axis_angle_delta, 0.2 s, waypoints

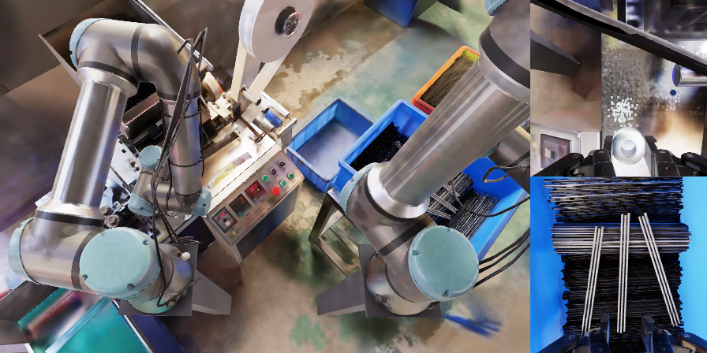R 337 -474 390, 10 10 -99, -67 74 0, 37. L 336 352 94, 0 0 -100, 71 71 0, 35. Camera -100 17 1191, 43 2 -90, 1 -100 -2

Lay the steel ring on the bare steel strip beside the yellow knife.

right position: -3.8 -2.9 -8.2; rotation: 0.59 -0.72 -0.36 3.3; gripper: 3.6
left position: 4.3 -3.9 -5.0; rotation: 0.00 0.09 1.00 2.6; gripper: 2.1
